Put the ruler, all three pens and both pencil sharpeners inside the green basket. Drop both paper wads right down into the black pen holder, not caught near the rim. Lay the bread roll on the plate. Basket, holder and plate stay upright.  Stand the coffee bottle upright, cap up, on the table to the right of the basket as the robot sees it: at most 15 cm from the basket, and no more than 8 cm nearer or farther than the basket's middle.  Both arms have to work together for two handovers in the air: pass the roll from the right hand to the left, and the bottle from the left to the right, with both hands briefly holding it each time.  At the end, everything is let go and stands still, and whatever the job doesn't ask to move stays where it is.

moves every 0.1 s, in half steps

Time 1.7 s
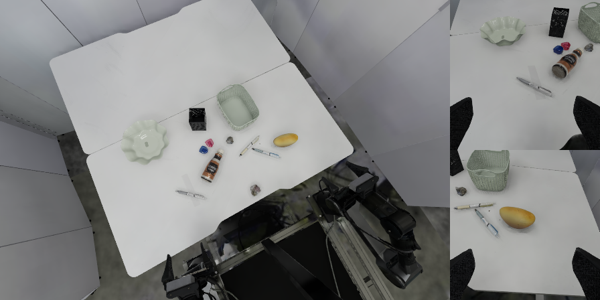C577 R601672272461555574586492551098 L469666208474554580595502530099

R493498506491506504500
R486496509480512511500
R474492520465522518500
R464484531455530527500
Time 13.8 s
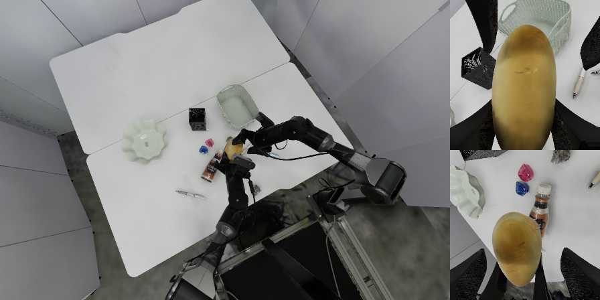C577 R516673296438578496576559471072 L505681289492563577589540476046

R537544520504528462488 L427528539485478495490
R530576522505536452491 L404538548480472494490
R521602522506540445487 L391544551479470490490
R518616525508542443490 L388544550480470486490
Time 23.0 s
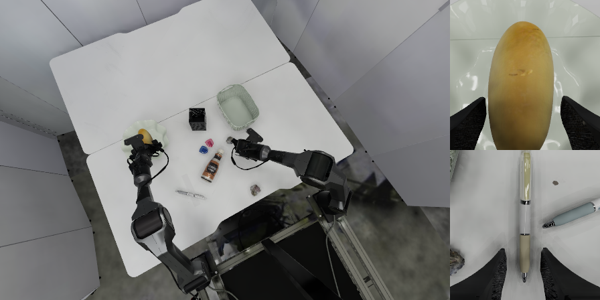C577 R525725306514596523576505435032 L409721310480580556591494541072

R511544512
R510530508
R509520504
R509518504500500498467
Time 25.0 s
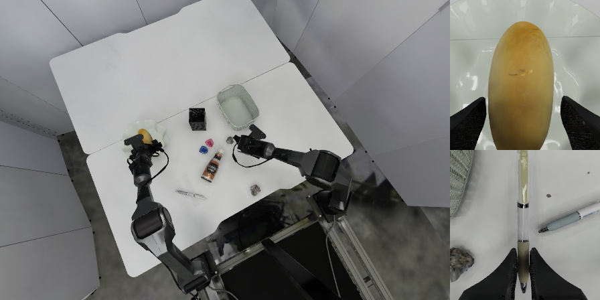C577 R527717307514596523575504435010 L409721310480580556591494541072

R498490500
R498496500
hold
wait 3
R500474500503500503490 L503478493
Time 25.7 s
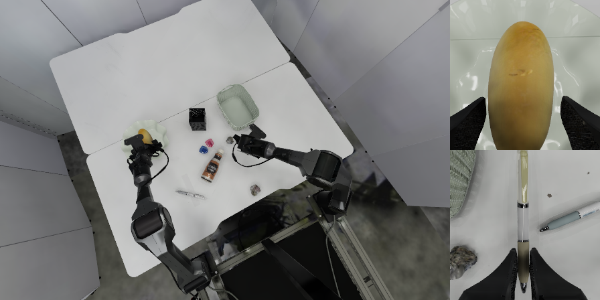C577 R527715307514596523575505434010 L409721310480580556591494541072

R500448500504500507490 L505456487
R500418510508490508490 L517432476498504498500
R501400520510482510490 L529420465493506497500
R500418545511462502490 L563436453483518498500
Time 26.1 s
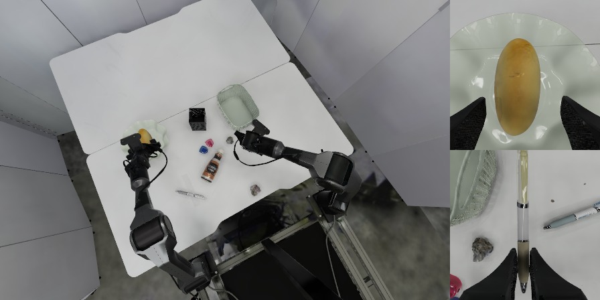C577 R526703309507596527579511440010 L412708307481580557592494539072

R501442567510448491490 L594454446473528500500
R501468586512434481490 L627482445465540500505
R503482594513428477490 L641502442459546501505
R501492596513424475490 L644510441457550501505
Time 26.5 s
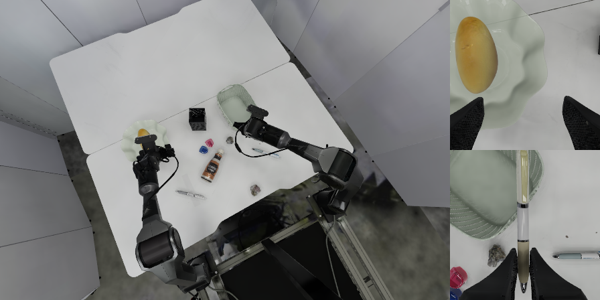C577 R526695322503594533595507471010 L432703299492588546598499519077

R500496598510422473490 L644512439457550501500
R496496599511422475490 L642510439459550501500
R496496599513420475490 L642508437459550501500
R495514595508422474490 L640508438457552501506
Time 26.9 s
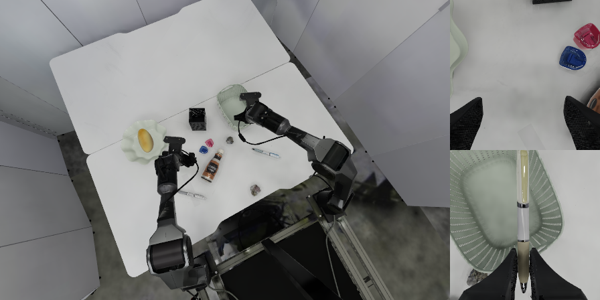C577 R527694337501593537599494514010 L457703291503596528600500491080

R492532592506424474490 L639508436458552503506
R491574576498438474490 L628504440462548503505
R489606560490450476490 L615500447466542504500
R490620535488470482490 L583498461472532504500
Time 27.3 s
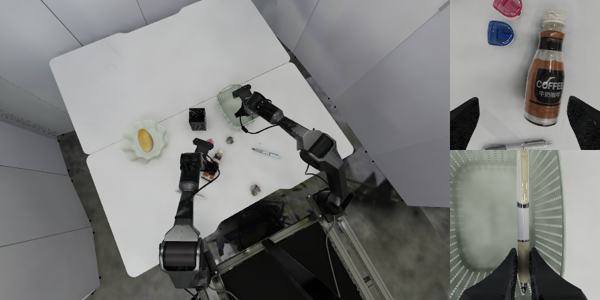C577 R526706349502594534587481546010 L479703283508599509594496465086

R491622516487484487490 L559502470478524503500
R493596506492494494490 L528508479484514504500
R489572505 L507510486488506503500
R489540507 L496508493493502504500
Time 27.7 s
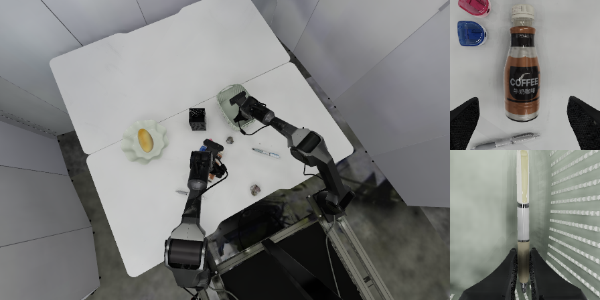C577 R526721350505596529583480552010 L485703281508600503591494458086

R491522506 L495508495493502504500
R495514503502500502516 L495506495494502501500
R497512503502500500516 L495506495494500501500
R498512502502500500511 L497506495
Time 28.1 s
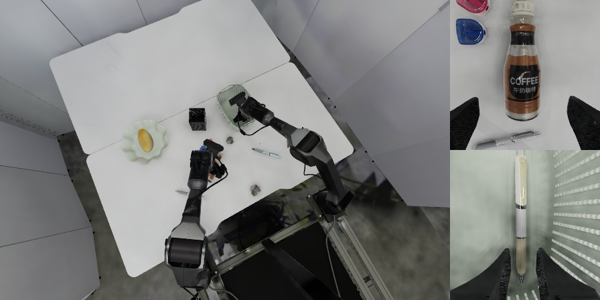C577 R526722350505596529583480552024 L485703280507600501591494458086

R498512502 L497504497
R497508503
R498506500
R500504498
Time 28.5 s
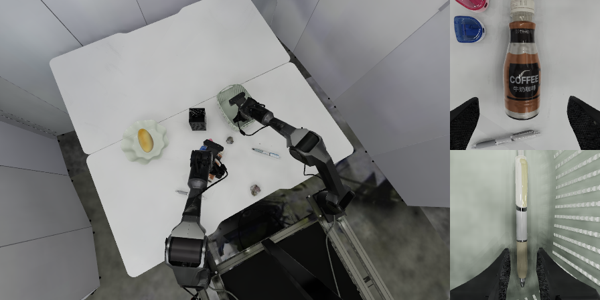C577 R526723351505595530583480551024 L485704280507600500590494458086

hold
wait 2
L498520498
L498538498
L497568497
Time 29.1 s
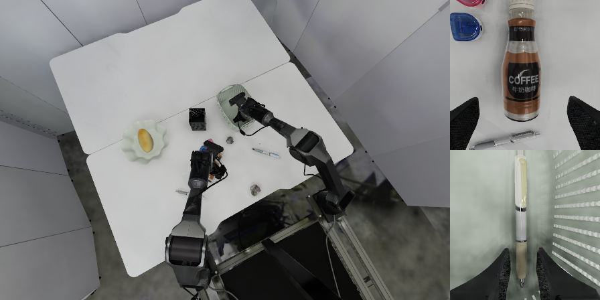C577 R526723351505595530583479551024 L485707279507600499590494458086

L500590498500502500500
L500586500
L502572502
L503552503
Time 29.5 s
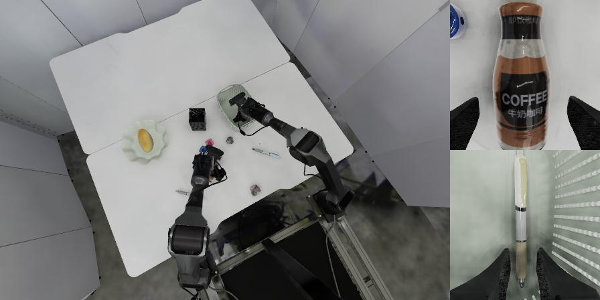C577 R526723351505595530583479551024 L485720278506600498590494457086

L503540503
L501526504504498499460
L500514502504498499460
L502508502502500500460
